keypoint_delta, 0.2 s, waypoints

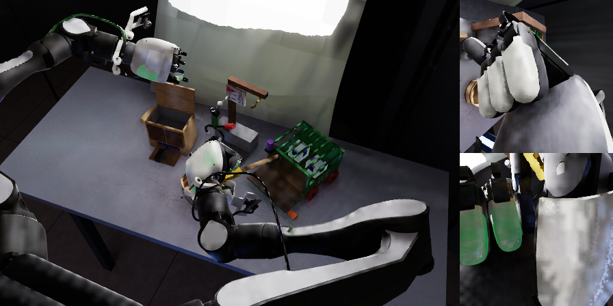R -11 717 517, 12 88 45, 28 41 -87, 17, tips 31 94 75, 35 54 80, 26 77 6, 42 73 -5, 58 70 -17. L -155 644 793, 16 91 39, 93 -1 -36, 38, tips 18 -100 73, 21 -41 88, 10 -74 11, 26 -74 1, 43 -74 -10. Camera 880, 0 77 63, 100 0 0

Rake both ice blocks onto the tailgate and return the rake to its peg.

R472565487545496488542478520t500500500i500500500 L500500500506500498494500503t500500500i500500500
